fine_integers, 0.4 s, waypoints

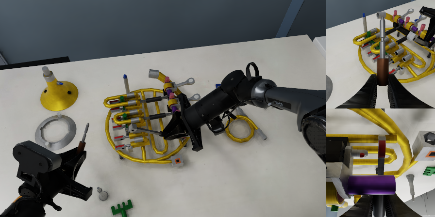R 327 -38 102, -3 72 -69, -100 -3 1, 13. L 259 180 195, 73 -53 -43, -58 -81 0, 12. Camera -5 37 736, 54 -9 -83, -17 -99 0
32653,-3824,10156,-17787,17310,7686,1339,25914,17955,19526,22937,-7388,14501,1240

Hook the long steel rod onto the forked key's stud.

32967,-3810,10937,-17766,17107,7668,0,25897,18033,19573,23074,-7335,14332,0
